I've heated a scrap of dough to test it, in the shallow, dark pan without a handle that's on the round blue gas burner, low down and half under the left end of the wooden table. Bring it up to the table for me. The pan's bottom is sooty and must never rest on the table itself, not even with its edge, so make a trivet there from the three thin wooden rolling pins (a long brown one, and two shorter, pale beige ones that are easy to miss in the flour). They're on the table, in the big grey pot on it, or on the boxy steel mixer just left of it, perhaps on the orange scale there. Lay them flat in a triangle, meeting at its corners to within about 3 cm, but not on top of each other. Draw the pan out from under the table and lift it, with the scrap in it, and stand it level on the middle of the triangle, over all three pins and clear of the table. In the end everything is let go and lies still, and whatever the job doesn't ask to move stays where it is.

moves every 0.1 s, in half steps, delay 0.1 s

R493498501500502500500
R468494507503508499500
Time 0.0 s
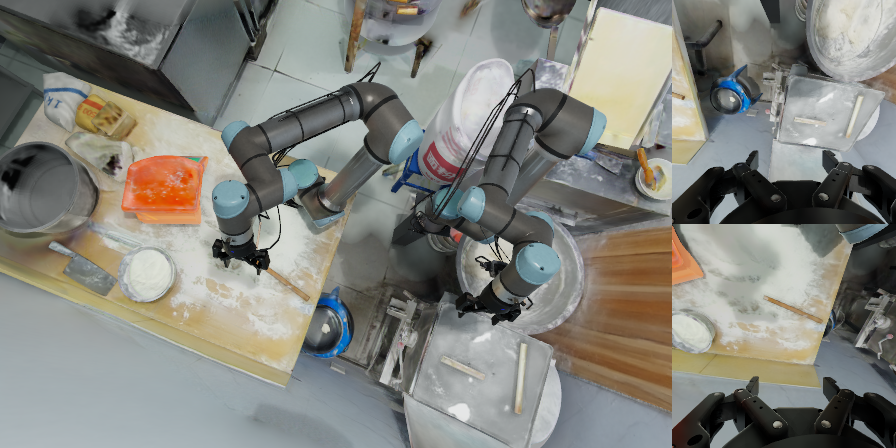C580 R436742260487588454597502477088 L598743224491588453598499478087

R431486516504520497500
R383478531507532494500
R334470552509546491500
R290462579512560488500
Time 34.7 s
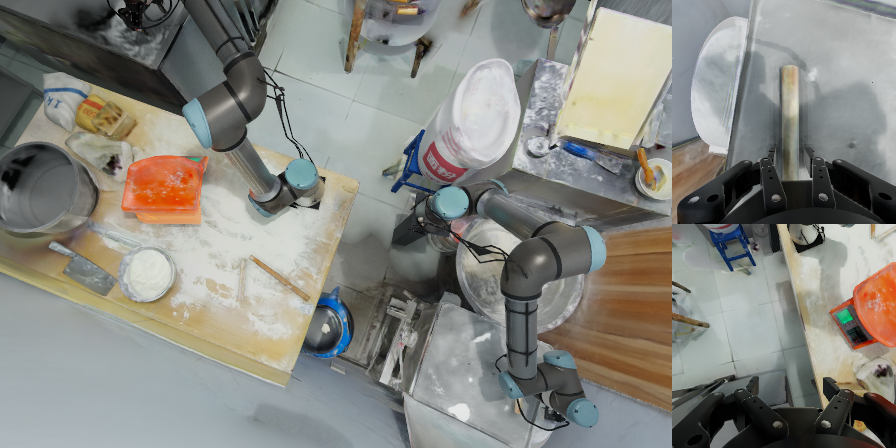C580 R359740456500600500442500418088 L674833162500600503402500518043

L499508502
L499506502
L499504502500500500460
L499504502500500500460
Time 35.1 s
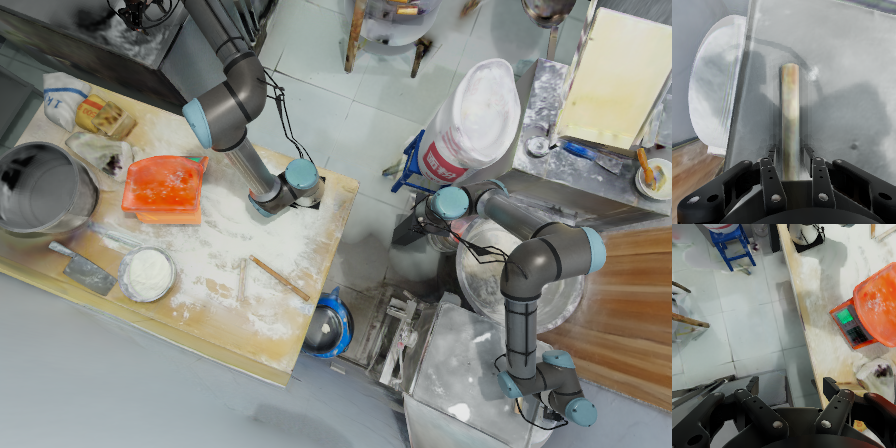C580 R359740456500600500442500418088 L674834162500600503402500518043

L499502502500500500460
hold
L500500500500500500472
L500500500500500500476
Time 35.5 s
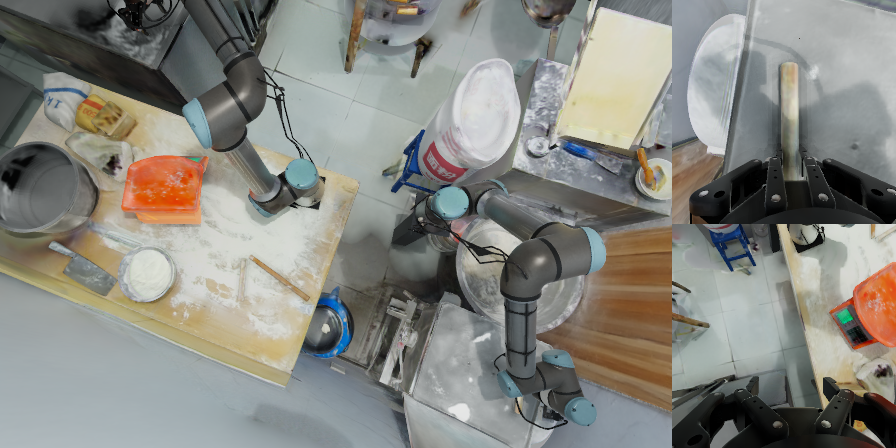C580 R359740456500600500442500418088 L674834162500600503402500518024

L500500500500500500476
L500500500500500500476
L500498500
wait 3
L500488500
L500478500
L500468500
L498458499
L500450496
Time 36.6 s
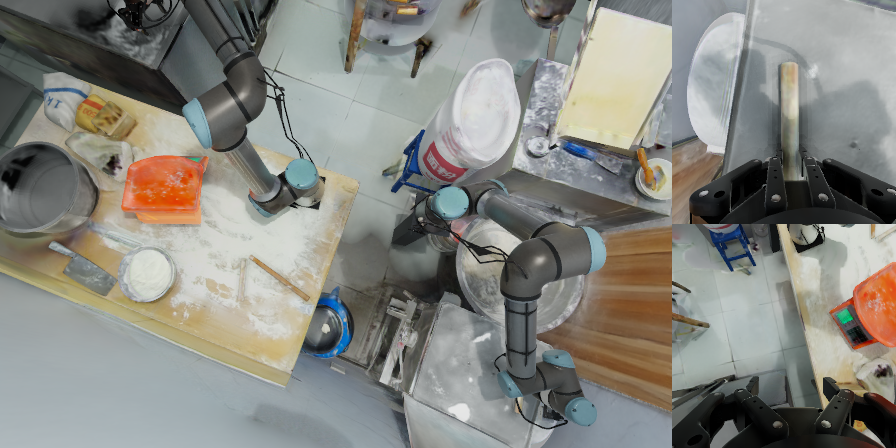C580 R359740456500600500442500418088 L674833162500600503402500518024

L499448497
L499458497
L499468497
L502478496
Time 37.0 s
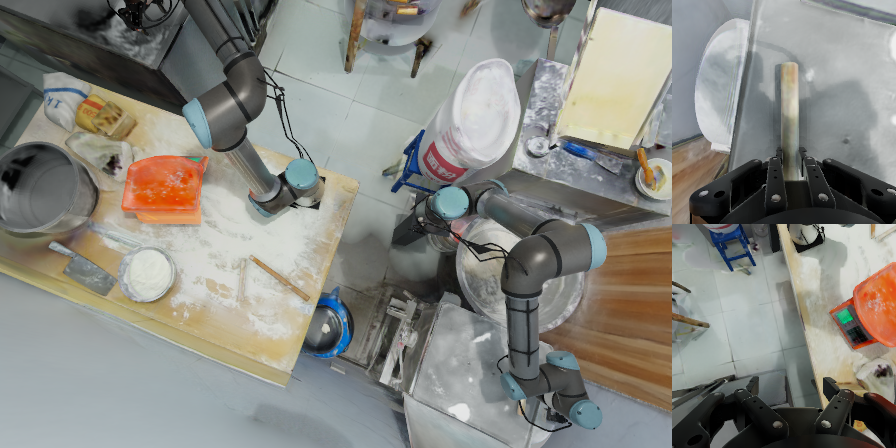C580 R359740456500600500442500418088 L674829162500600503402500518024

L502484496
L502488496
L501492498
hold
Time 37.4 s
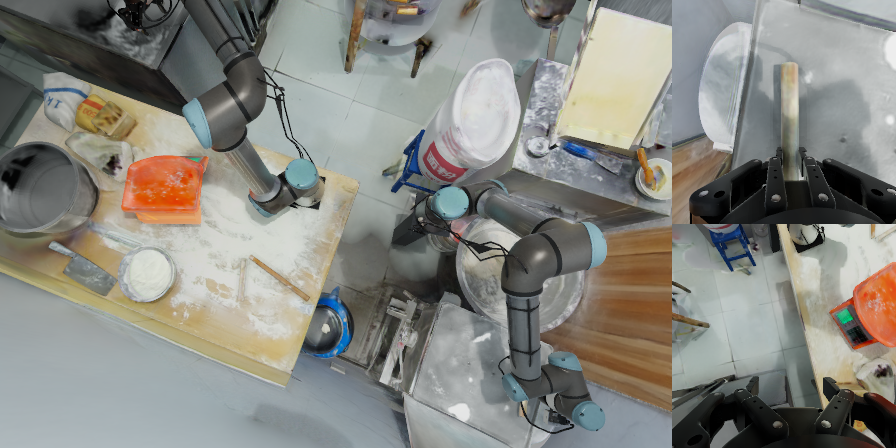C580 R359740456500600500442500418088 L674826162500600503402500518024

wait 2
L500504500
L500504500
L500504500
L500504500
L499504502
L499504502
L499504502
L499504502
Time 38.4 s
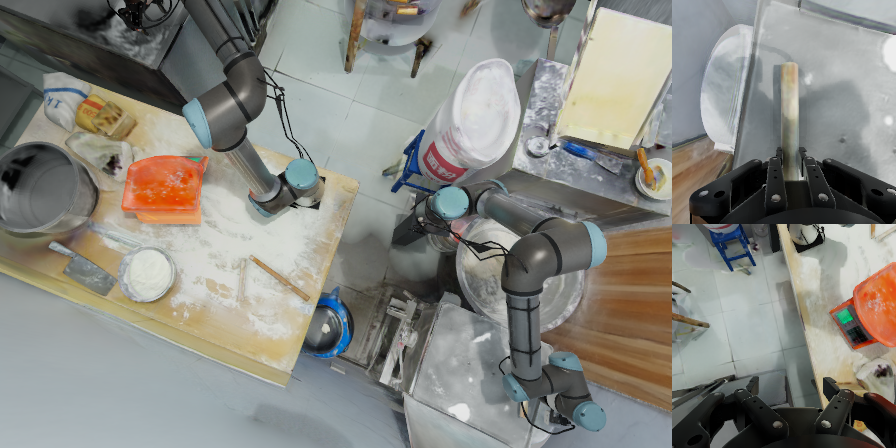C580 R359740456500600500442500418088 L674826162501600503402500518024

hold
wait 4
L465494499500506500490
L374482504500518500490
L256466524498538499490
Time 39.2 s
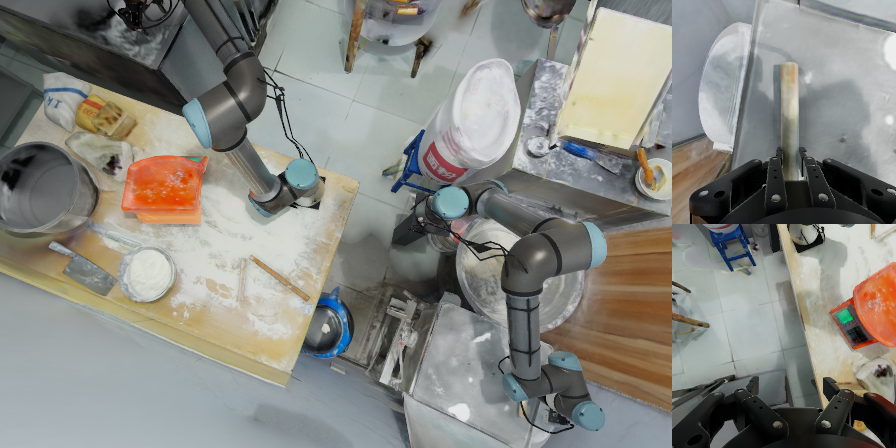C580 R359740456500600500442500418088 L673827162500600503402500519024

L274466523497534501490
L201460557497548501490
L272470551497538501490
L229472586497546501490
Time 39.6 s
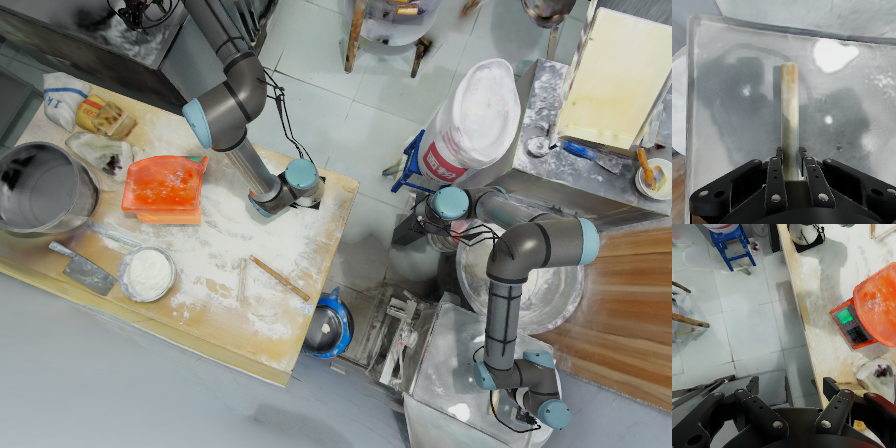C580 R359740456500600500442500418088 L645823165501600503406500533024

L297478572498536499490
L285482595498540499490
L322486590498534499490
L369490571498526499490
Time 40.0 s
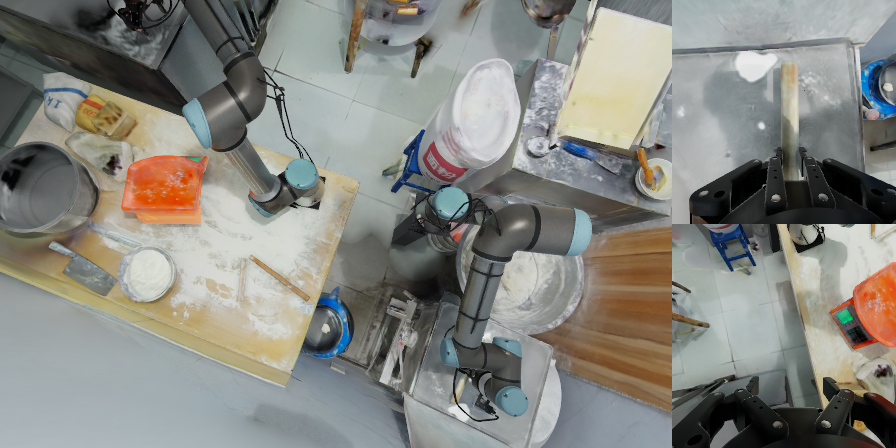C580 R359740456500600500442500418088 L617821174501600502412500548024

L415492548499518502490
L454494527499510502490
L478496514
L490496506
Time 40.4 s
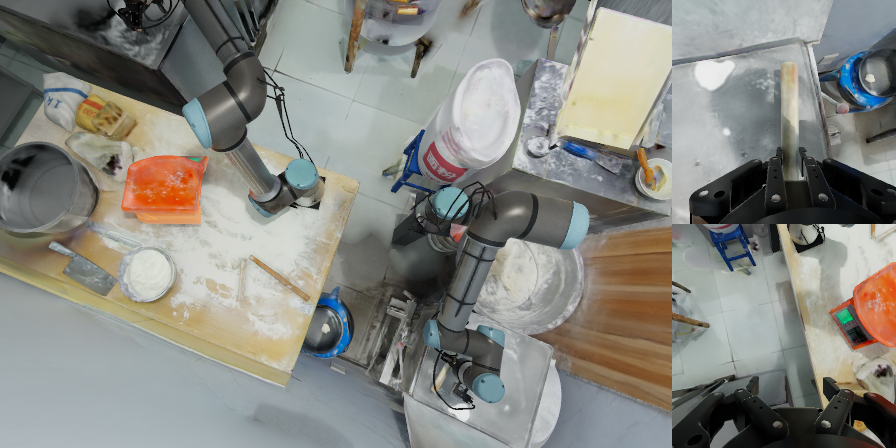C580 R359740456500600500442500418088 L605820181501600502417500556024

L495496502
hold
hold
hold
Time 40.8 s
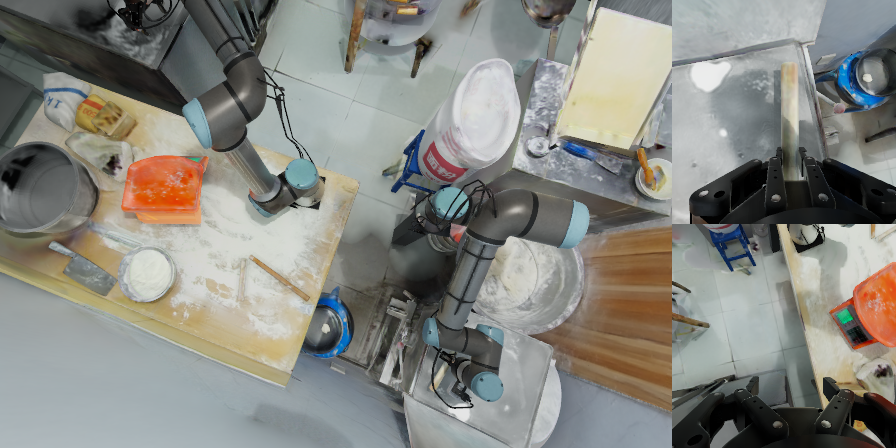C580 R359740456500600500442500418088 L604820182501600501418500557024

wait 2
L487502494500502500490
L441504479500510500490
L372508461500522500490
L284514446500538500490
L193522447500552500490
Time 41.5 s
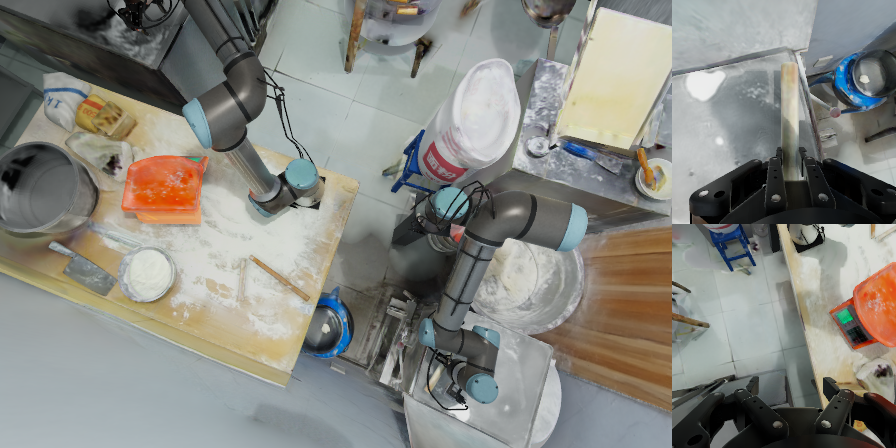C580 R359740456500600500442500418088 L597819179500600501420500560024

L236520459500544500490
L301516476500532500490
L253522493500540500490
L172530519500552500490
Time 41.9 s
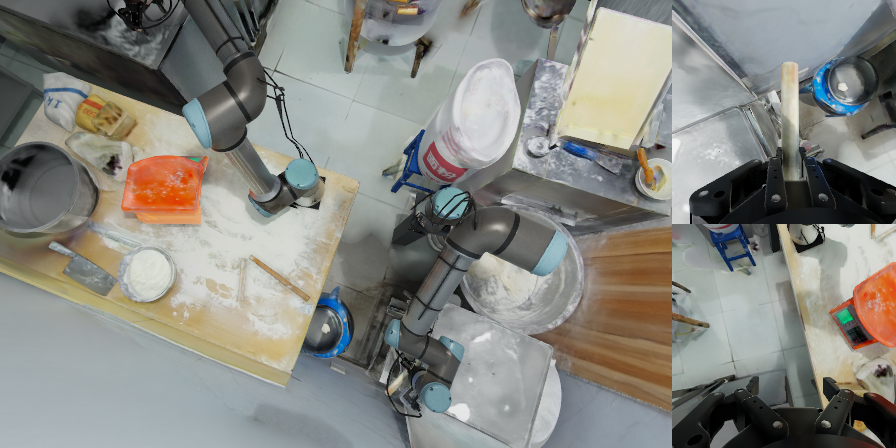C580 R359740456500600500442500418088 L567821174500600501432500573024

L213528521500546500490
L279524523500536500490
L226532556500544500490
L293526550500532500490
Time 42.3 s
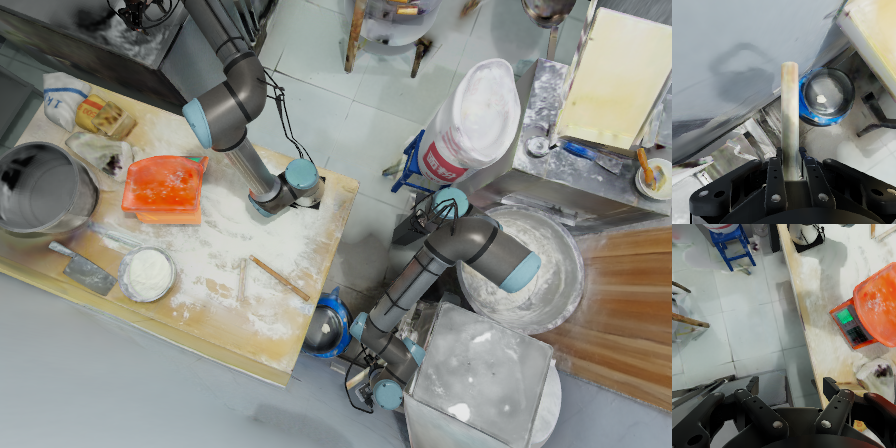C580 R359740456500600500442500418088 L534824175500600500447500585024

L200538595500548500490
L264532583500538500490
L198542633500548500490
L269534609500538500490
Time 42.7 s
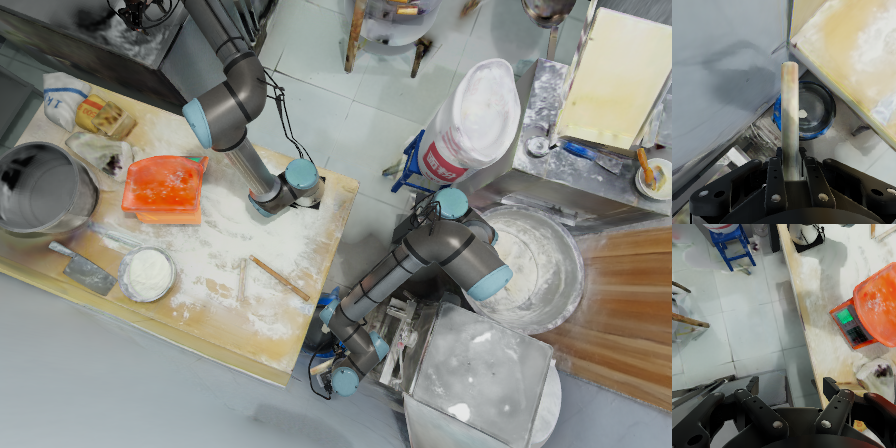C580 R359740456500600500442500418088 L504827183500600500462500592024

L223544659500546500490
L291534627500536500490
L263542668500542500490
L325534631500532500490
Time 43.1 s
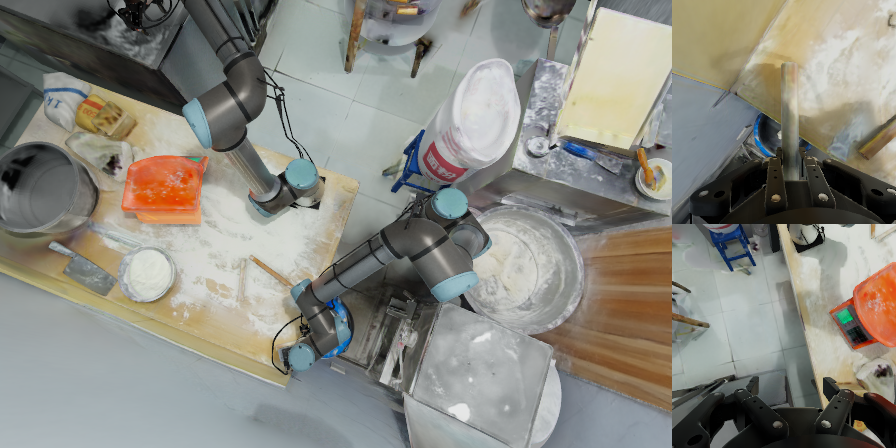C580 R359740456500600500442500418088 L473831199500600500479500598024

L312538659500534500490
L323538662502534501490
L352534644502528501490
L394526607500520500490
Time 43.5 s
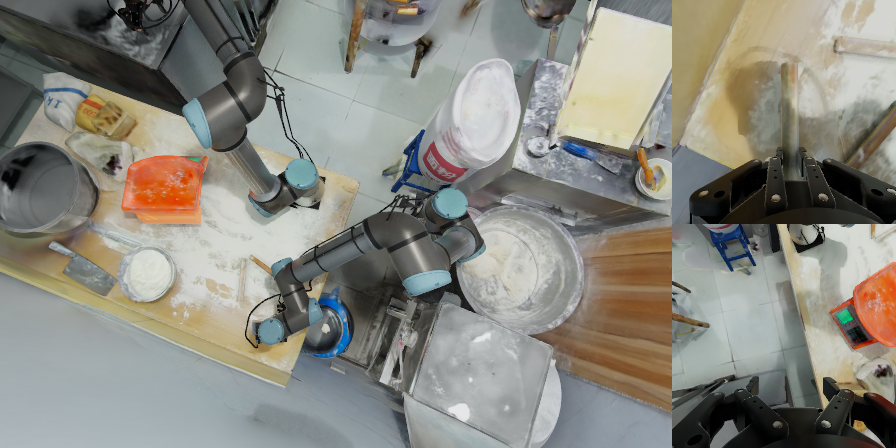C580 R359740456500600500442500418088 L450835217499600500493500600024

L436518569501512498490
L467512537501506498490
L484508519
L494506508
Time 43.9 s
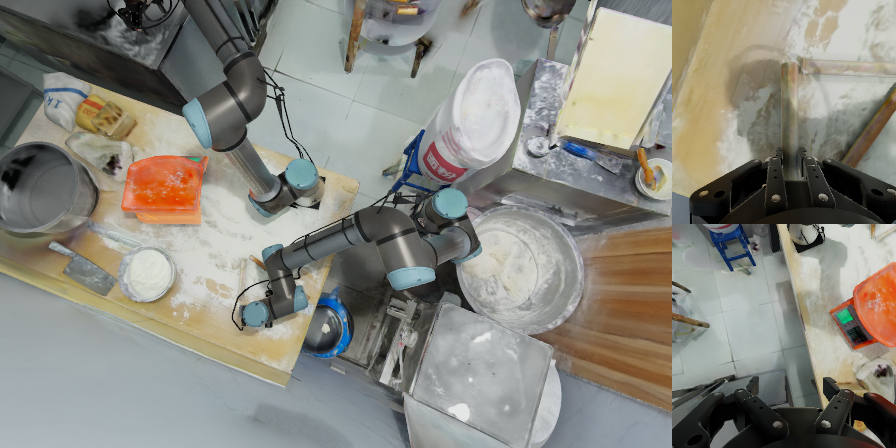C580 R359740456500600500442500418088 L440837227499600500500500600024

L498506504
L499506502
L500504500
hold
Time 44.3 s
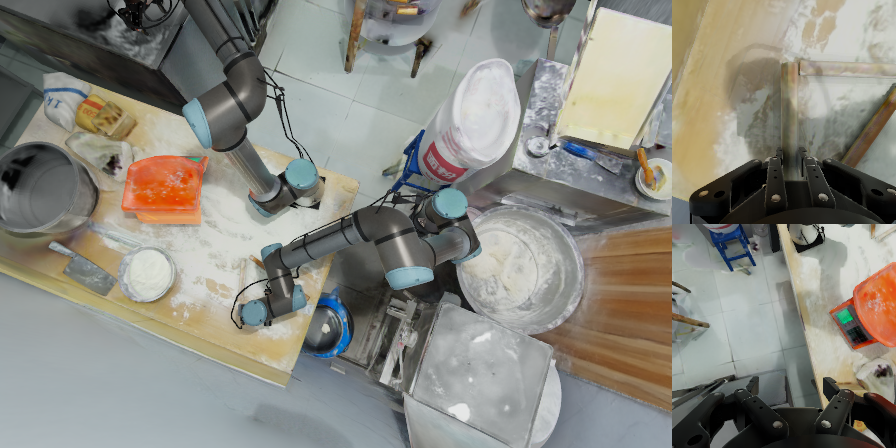C580 R359740456500600500442500418088 L440838228500600500500500600024

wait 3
L503506499
L505514498500502500490
L505522498
L507530499
L507534499
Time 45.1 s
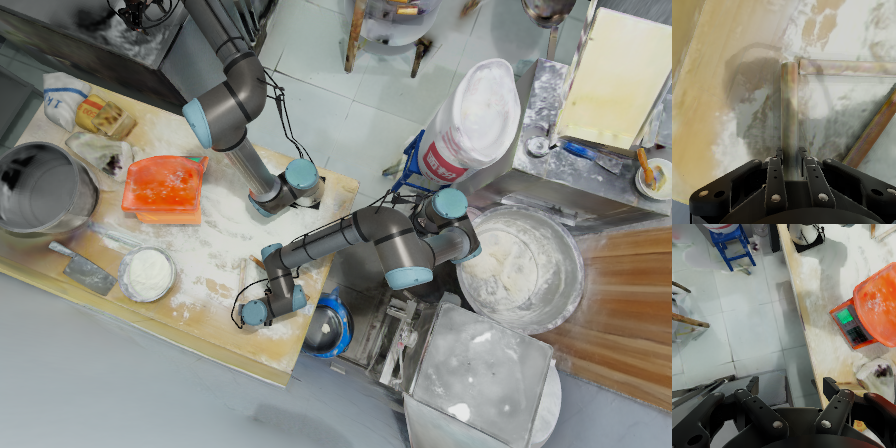C580 R359740456500600500442500418088 L440839228500600500501500600024

L505534498
L504532500
L503530499
L503522499
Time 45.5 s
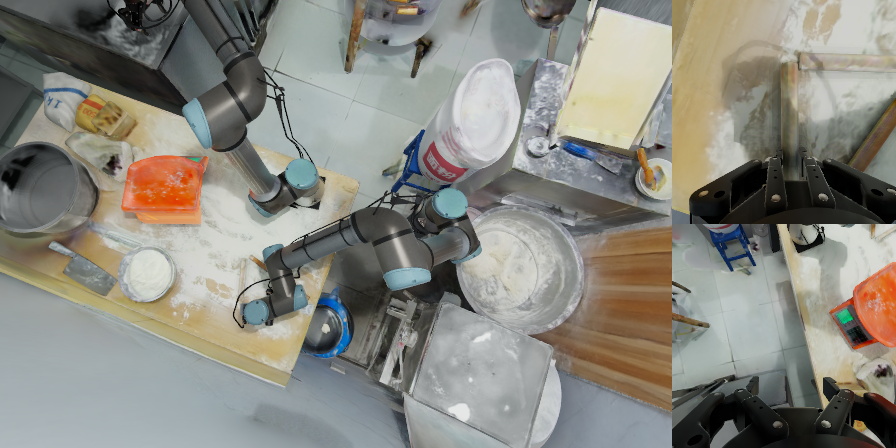C580 R359740456500600500442500418088 L440843228500600500501500600024

L503514499
L503508499500502500514
L503506499500502500514
L503504499500502500514
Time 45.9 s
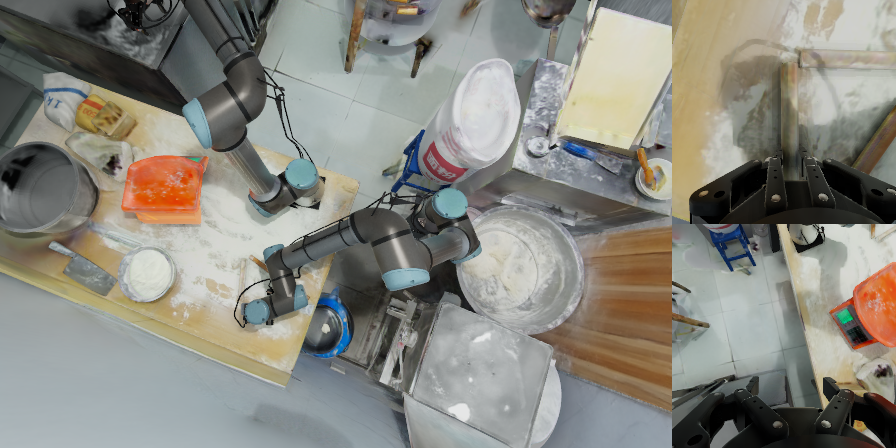C580 R359740456500600500442500418088 L440845228500600500501500600024

L501502498500502500514
L500500500500500500508
hold
hold
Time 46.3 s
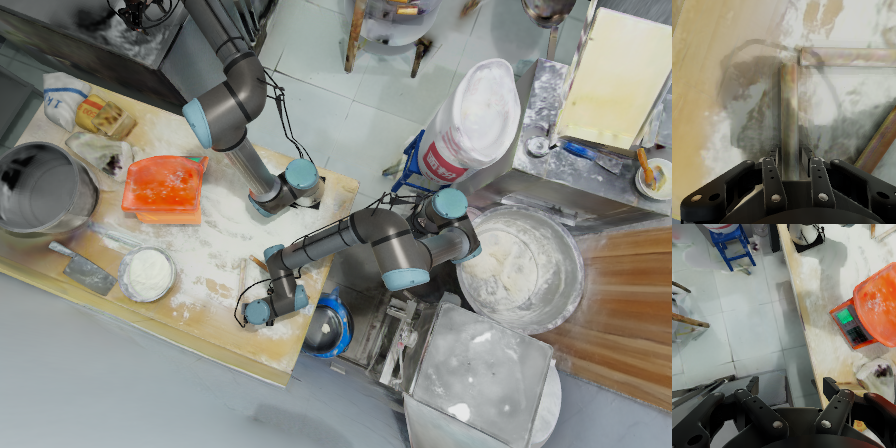C580 R359740456500600500442500418088 L441846228500600500502500600038

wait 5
L500488500500500500519
L498478499500500500519
L498468499499500502519
L498458499499500502518
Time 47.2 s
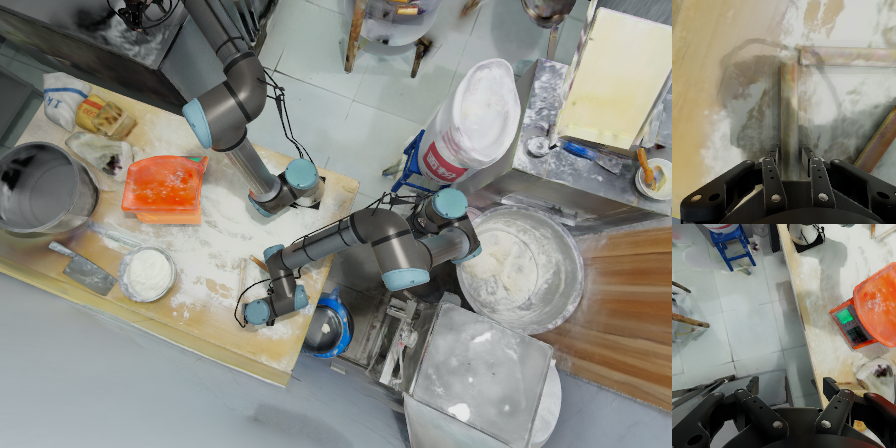C580 R359740456500600500442500418088 L441845228500600501501499600045

L498454499499500502505
L498452499
L498452499
L498452499
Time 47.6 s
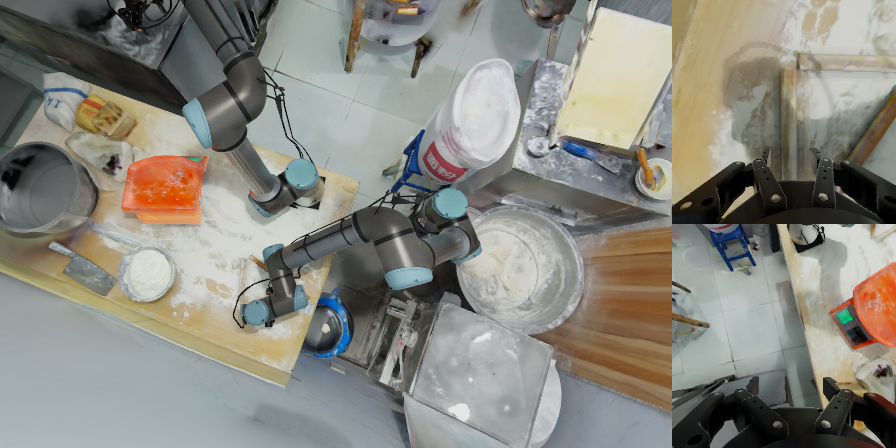C580 R359740456500600500442500418088 L441840228500600500501500600057

L498462499
L500472500
L500482500
L500488500
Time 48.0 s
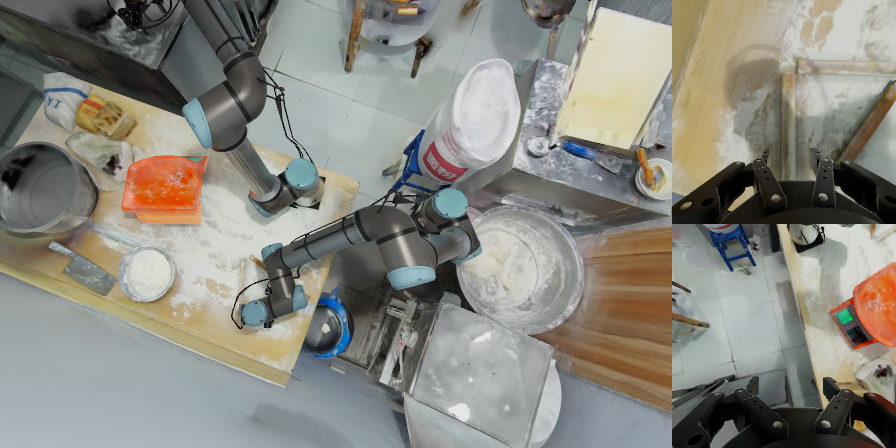C580 R359740456500600500442500418088 L441836228500600500501500600057

L498492499
L498494499
L498496499
hold
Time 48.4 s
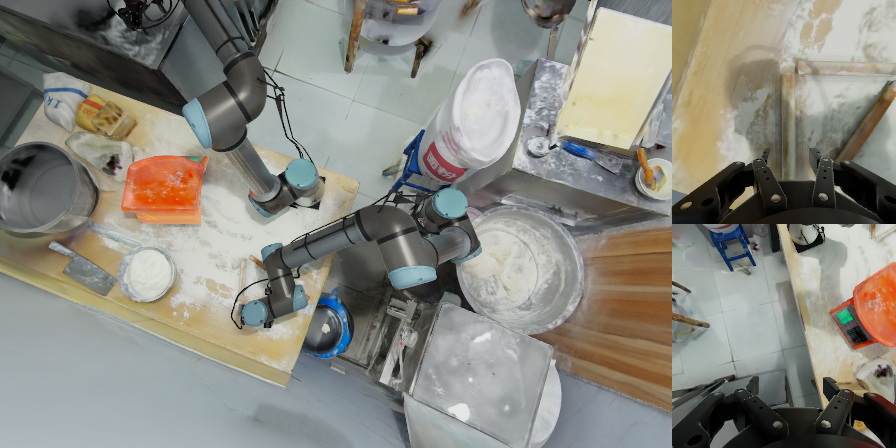C580 R359740456500600500442500418088 L441835228500600500501500600057

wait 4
L506498496500502500500
L525494485500508500500
L553486468501514503500
L589478447501524503500
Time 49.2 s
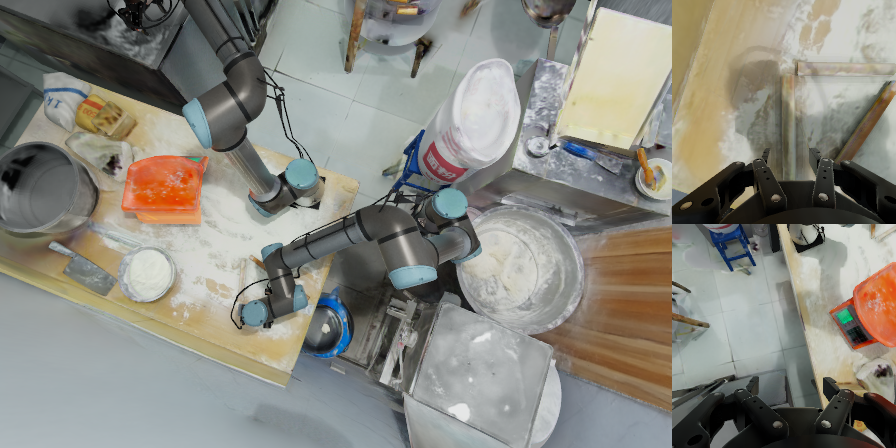C580 R359740456500600500442500418088 L441834227499600500503500600057

L627470429500532504500
L659464421499540506500
L686460416499546506500
L709460418498550508500
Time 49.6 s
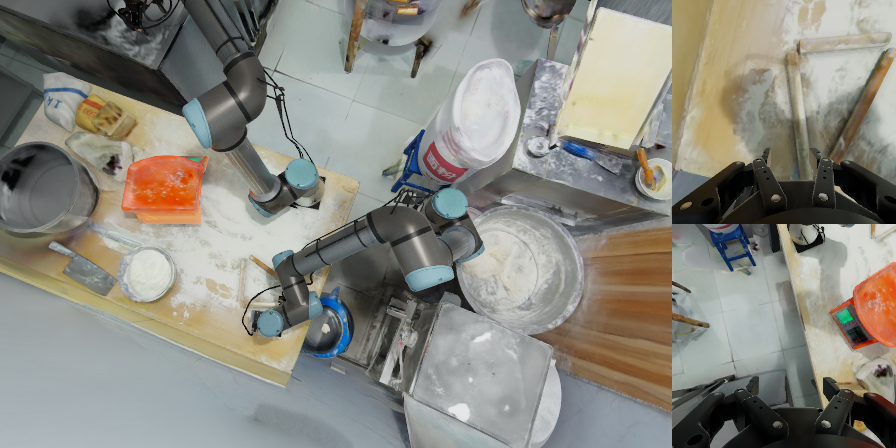C580 R359740456500600500442500418088 L454831220497600500515500599057

L722462424498552508500
L728466435496552509500
L724472449496552509500
L712478464494548508500
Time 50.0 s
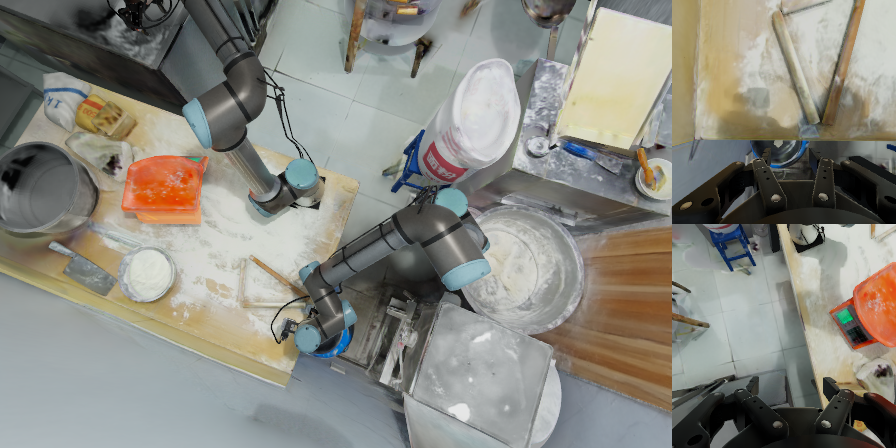C580 R359740456500600500442500418088 L480826210494600500536502593057

L689482475495544506500
L658488484496536505500
L619492492496526503500
L579498498497516501500
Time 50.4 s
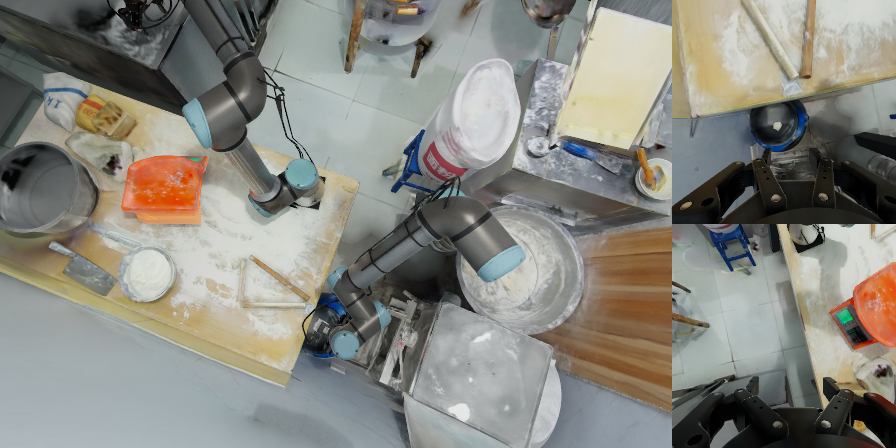C580 R359740456500600500442500418088 L502823206491600499552506585057

L547500500499510502500
L524502500
L513502500
L509502500
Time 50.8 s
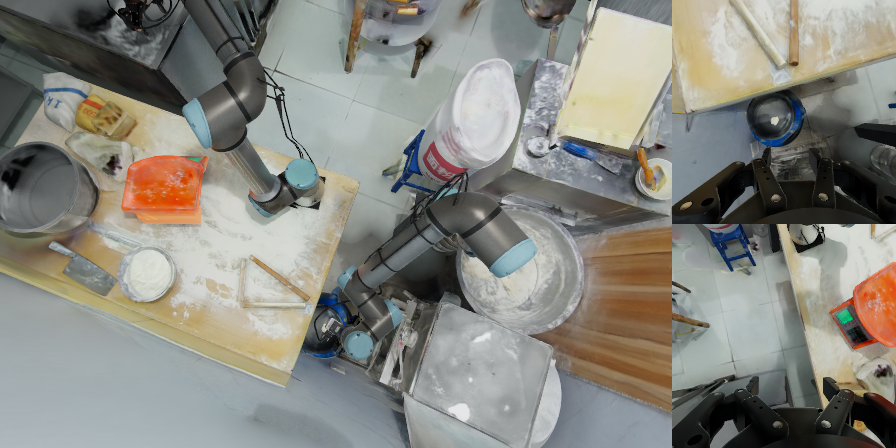C580 R359740456500600500442500418088 L509823206490599499557507582057

L506502501
L504502500
hold
hold
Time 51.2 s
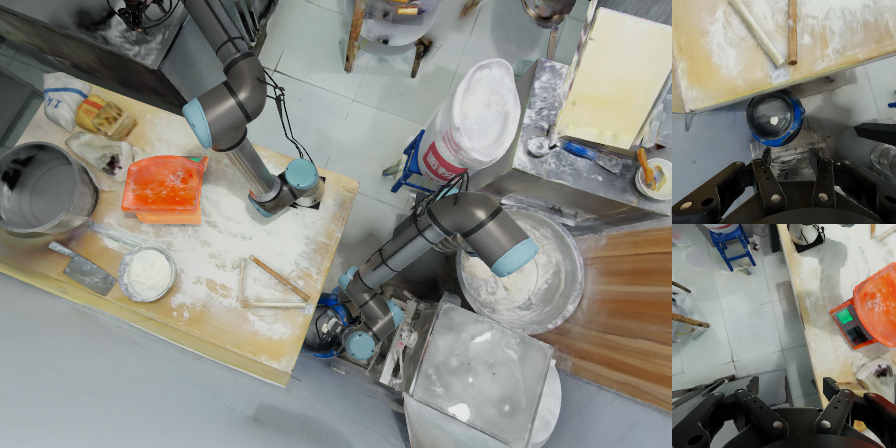C580 R359740456500600500442500418088 L510823206490599499557507582057

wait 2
L496512498
L488540492497508501500
L476586484497518501500
L466638477496530503500
L462690473494540504500
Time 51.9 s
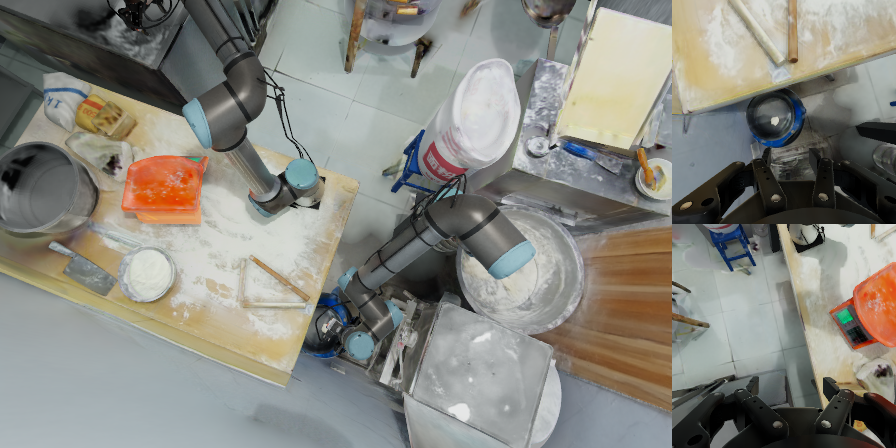C580 R359740456500600500442500418088 L509827205489599499560507580057

L465732477493550506500
L475764484492556507500
L485710490493546506500
L497720501493548506500
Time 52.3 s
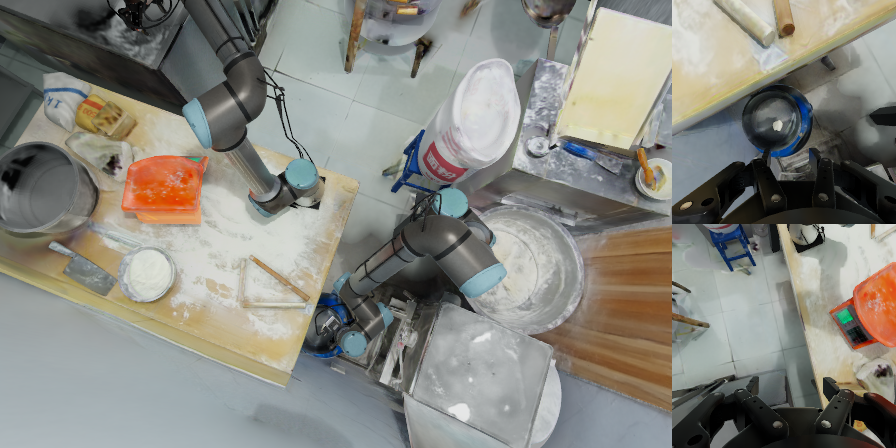C580 R359740456500600500442500418088 L505852202487599498573511567057

L508720511493548506500
L520726518490550506500
L527720526490548506500
L533692529491542505500
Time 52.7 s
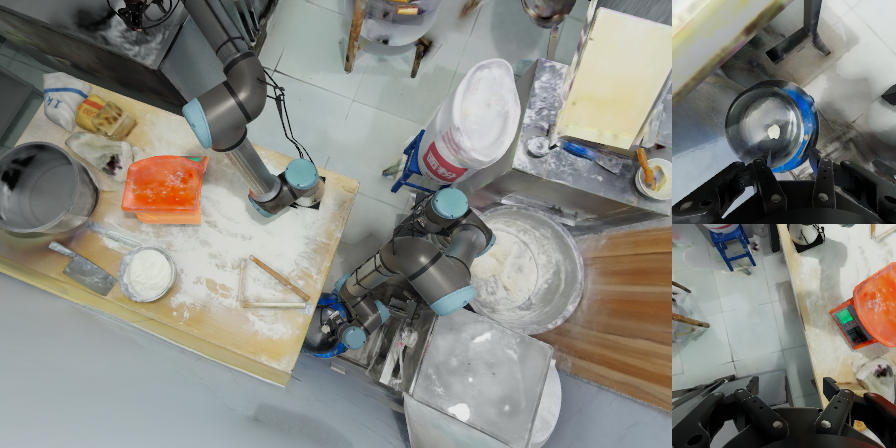C580 R359740456500600500442500418088 L505878202484599498585515551057

L529646527494532504500
L522596519496522503500
L514556513497514501500
L507530508499508502500
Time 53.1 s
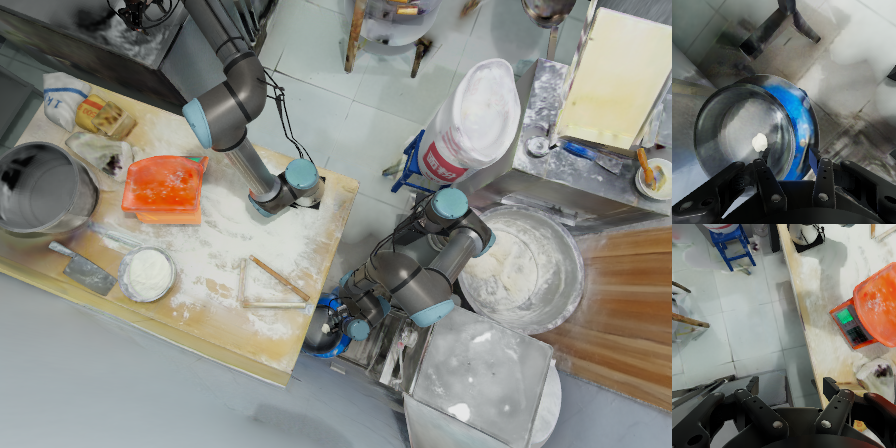C580 R359740456500600500442500418088 L508897205482598498591518537057

L505516504
L503508504
L502504501
hold
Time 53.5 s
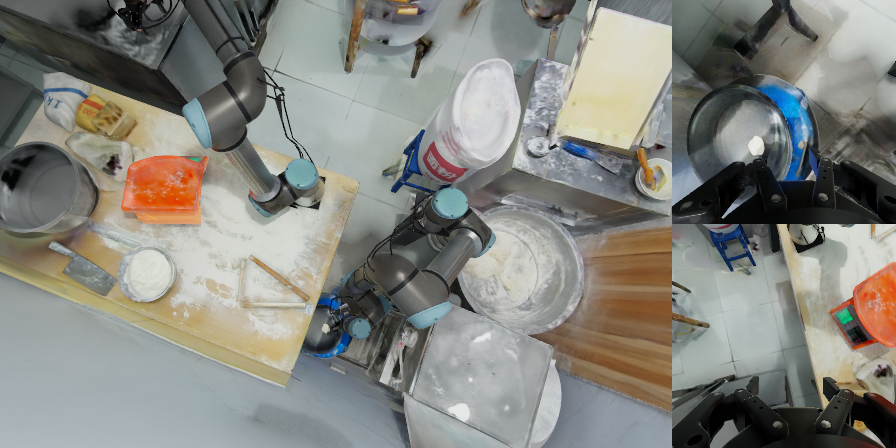C580 R359740456500600500442500418088 L509899206481598498592519535057

hold
hold
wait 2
L497510501499500497486
L496520500499500497486
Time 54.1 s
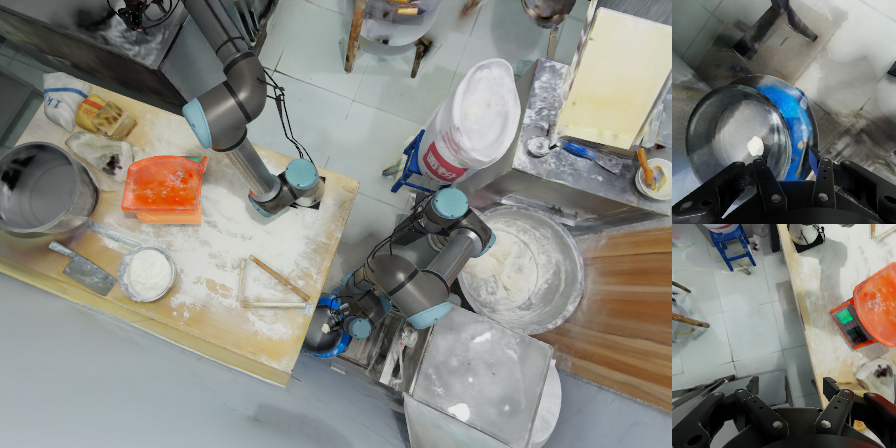C580 R359740456500600500442500418088 L509900206481598498592519535057

L494532499497500496486
L491538500
L489542499
L489542499
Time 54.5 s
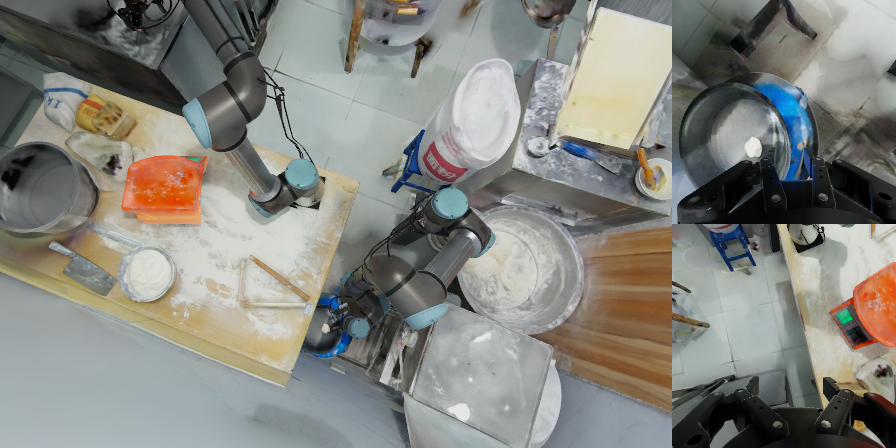C580 R359740456500600500442500418088 L509903206482598497592518535043

L489542499
L489544499
L489542499
L489542499
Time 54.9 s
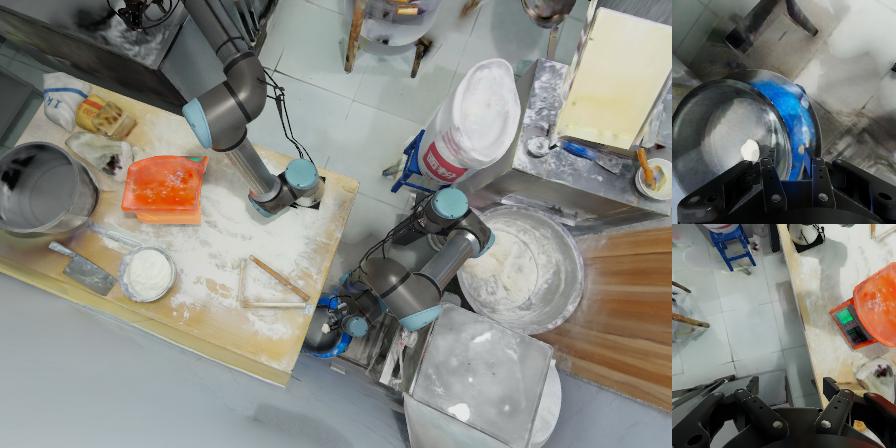C580 R359740456500600500442500418088 L508908205483598497592517535043

L491534500
L492528498
L492524498
L494516499
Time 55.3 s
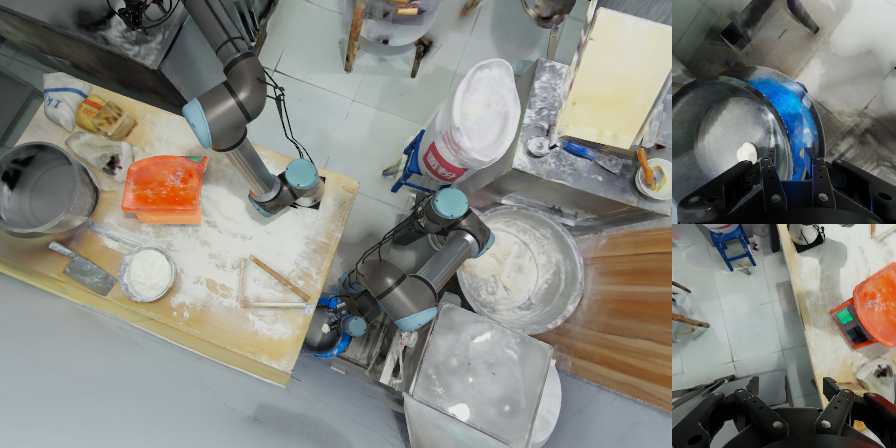C580 R359740456500600500442500418088 L507913205483598497592517535043

L496510500
L496506500500500500460
L496502500500500500460
L496500500500500500460
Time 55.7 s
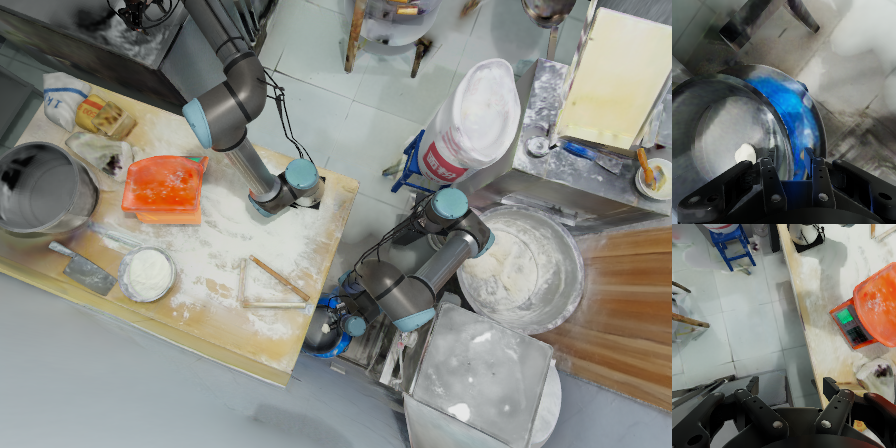C580 R359740456500600500442500418088 L506914205483598497592517535043

hold
L499500502500500500472
L500500500500500500486
L502500501500500500490
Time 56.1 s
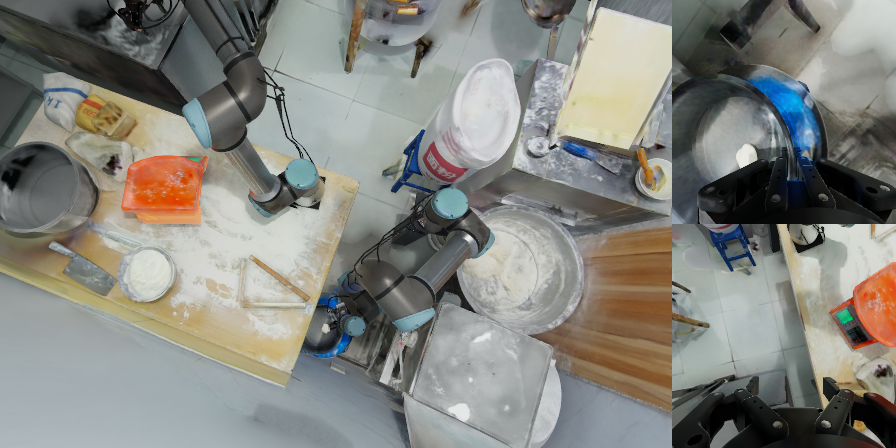C580 R359740456500600500442500418088 L506914205482598497592518535011

L502500501500500500490
L502500501500500500490
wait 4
L500488500
L500476500
L500466500
L496454498
L497450496
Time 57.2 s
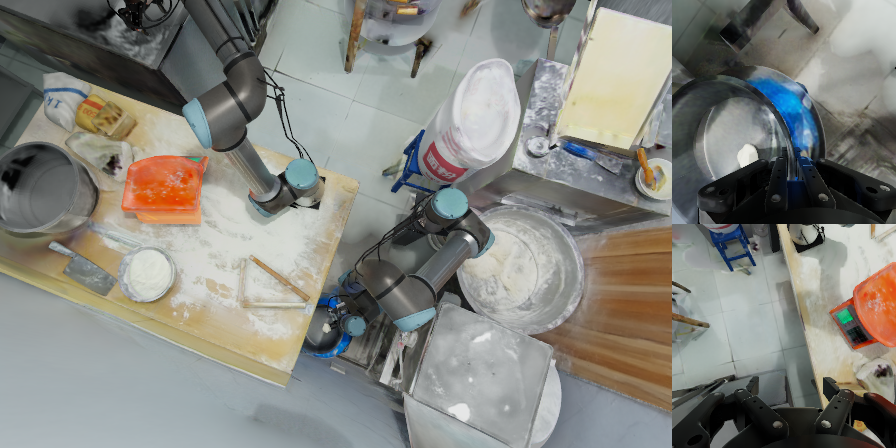C580 R359740456500600500442500418088 L507913206483598497592517535011

L495448496
L495458496
L495468496
L495480496
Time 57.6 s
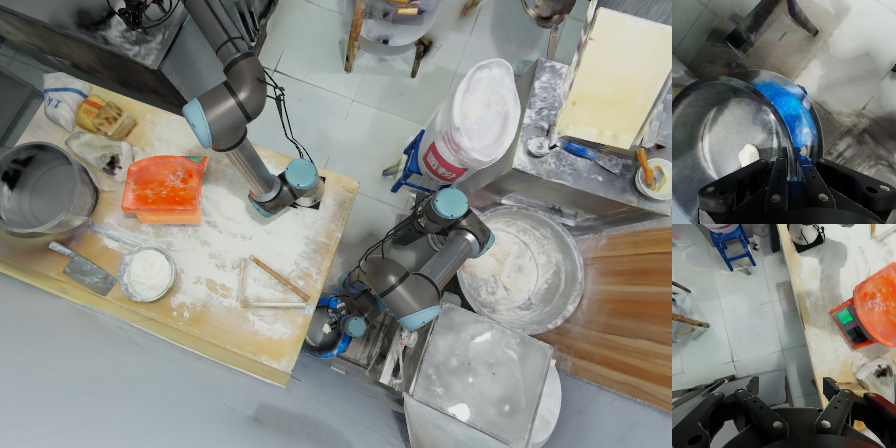C580 R359740456500600500442500418088 L507908206483598497592517535011

L496486498
L496490498
L496492498
L495494496
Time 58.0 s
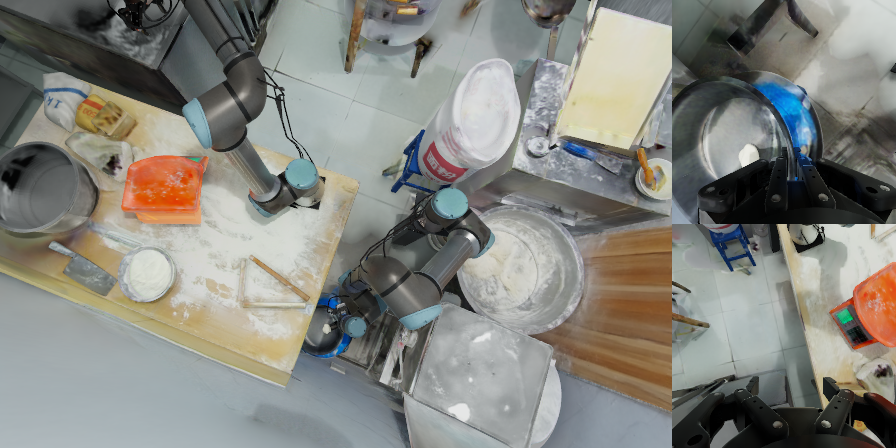C580 R359740456500600500442500418088 L507906206483598497592517535011

L496496498
hold
hold
hold
